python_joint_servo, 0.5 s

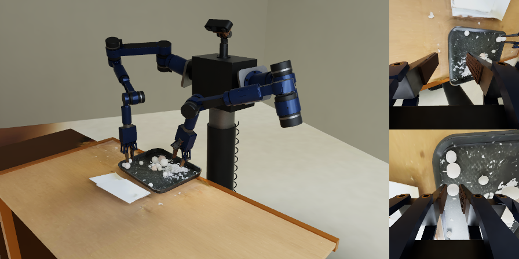R joints -13 50 -102 -97 -67 -14, 400 -243 77, 0 0 -100, -100 1 0, 21. L joints 4 41 -103 76 -51 117, 358 117 183, 1 -39 -92, 1 -92 39, 49. Torso joints 89. Base. Camera 1228 1229 846, -62 -71 -34, -75 66 0
right.servo_j([-0.233, 0.866, -1.783, -1.701, -1.162, -0.240])
right.gripper.move(0.021)
left.servo_j([0.068, 0.718, -1.793, 1.320, -0.882, 2.048])
left.gripper.move(0.049)
torso.move(0.089)
base.move(0.000, 0.000, 0.000)

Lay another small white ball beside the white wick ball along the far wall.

right.servo_j([-0.264, 0.884, -1.762, -1.727, -1.150, -0.243])
right.gripper.move(0.014)
left.gripper.move(0.050)
